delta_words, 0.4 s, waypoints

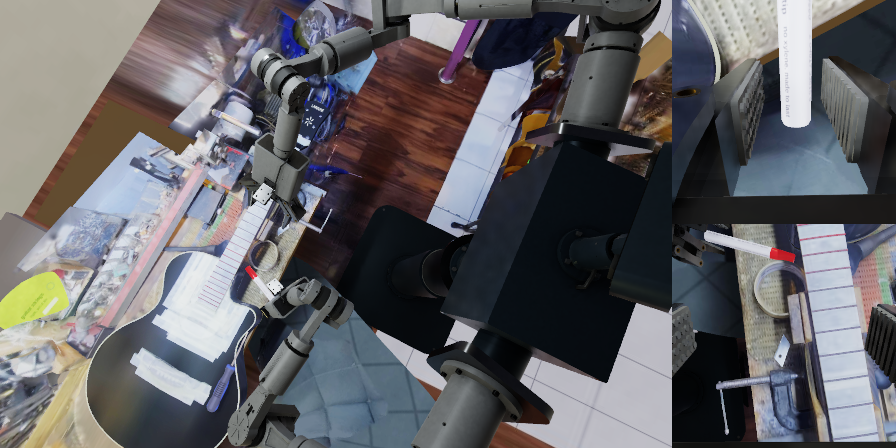R -150 798 158, -27 87 -42, -83 1 56, 81. L -160 995 -43, -35 93 -10, 72 34 60, 30. Base. Camera 1014, 0 99 17, 100 0 0

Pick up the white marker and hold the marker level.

R left 2 down 2 near 3 tipaway 1 L left 3 down 3 tipaway 1 open 3 B499500500
